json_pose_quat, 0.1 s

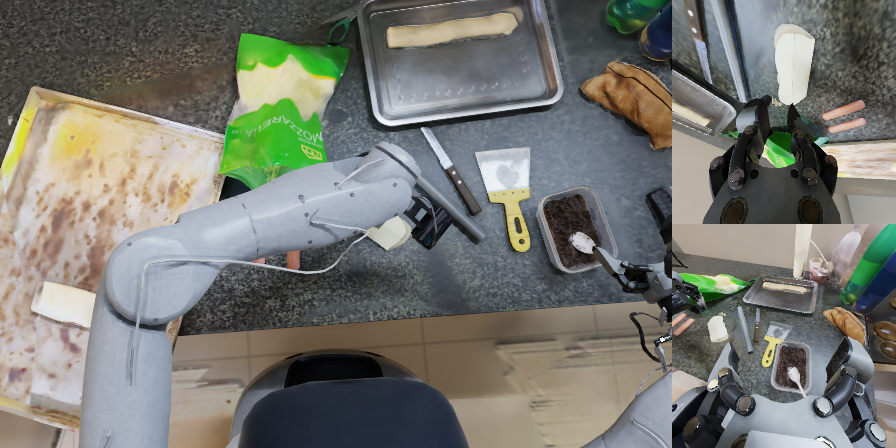R 359 -454 256, 90 35 -27, 36 -93 -1, 121. L 438 -80 123, 11 -9 -99, -76 63 -14, 20. Camera 234 2 1082, 17 0 -99, -2 -100 0
{"right": {"position": [0.359, -0.454, 0.256], "rotation": [0.116, -0.783, -0.144, -0.594], "gripper": 0.121}, "left": {"position": [0.438, -0.080, 0.123], "rotation": [0.033, -0.424, 0.903, -0.064], "gripper": 0.020}}

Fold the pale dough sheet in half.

{"left": {"position": [0.435, -0.075, 0.131], "rotation": [0.030, -0.426, 0.902, -0.066], "gripper": 0.021}}
